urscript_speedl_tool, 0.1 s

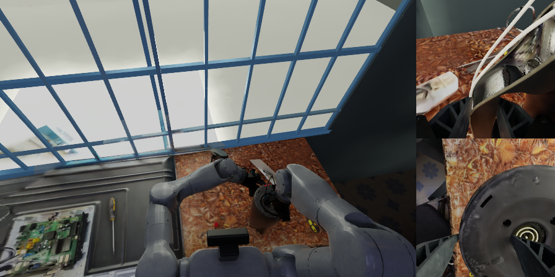R 280 875 341, 0 100 0, -11 0 99, 56. L 296 1004 503, 86 50 -12, -13 0 -99, 23. Camera 1090, 1 77 64, 100 -1 0

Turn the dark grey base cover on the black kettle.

speedl(in_tool([-0.031, 0.003, -0.008, 0.00, -0.04, -0.74]), a=5) # right
rq_move(206) # right
speedl(in_tool([0.011, 0.008, 0.003, -0.02, 0.03, 0.00]), a=5) # left
rq_move(255) # left
